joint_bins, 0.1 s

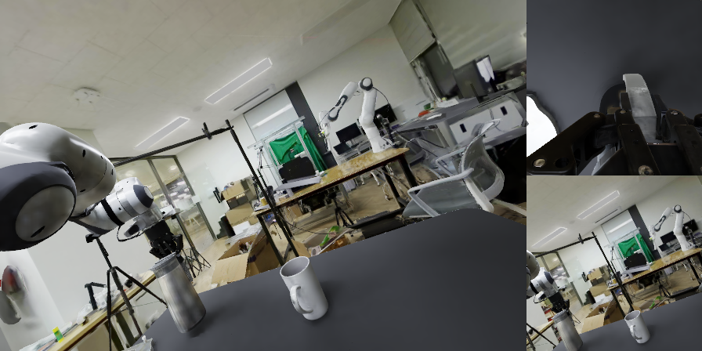R joints 5 68 47 -50 -48 111 -152, 744 354 228, 14 2 -99, 21 -98 1, 25. Camera 204 -303 375, 94 34 0, 31 -84 -44

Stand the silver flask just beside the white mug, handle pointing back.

128 128 128 129 128 128 128 1
